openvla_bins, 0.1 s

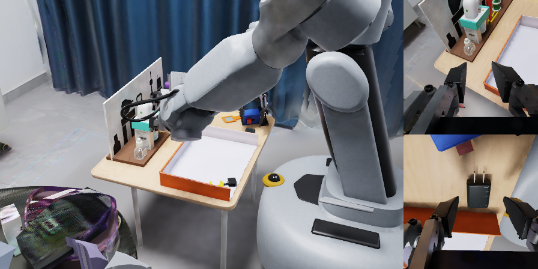R 170 -38 1439, -6 96 29, 96 13 -24, 59. L -104 -14 1080, -26 11 96, 97 4 25, 34. Camera 756, -1 -86 -51

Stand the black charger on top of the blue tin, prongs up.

128 128 127 127 129 128 156 128 128 128 128 128 128 91
